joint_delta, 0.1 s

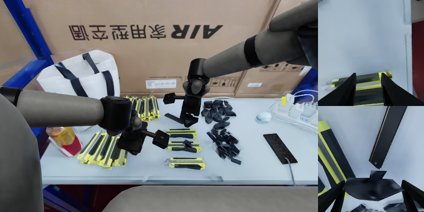R joints -86 8 -110 -66 66 39 -30, 490 -68 44, -1 1 -100, 97 -26 -1, 75. L joints -64 60 -90 -132 -6 50 -51, 336 135 65, 0 0 -100, -97 23 0, 32. Torso joints 605. Base. Camera 66 60 550, 70 -1 -72, 0 -100 1

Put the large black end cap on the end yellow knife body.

R499507515458563540571459 L500500500500500500500501 B500500500
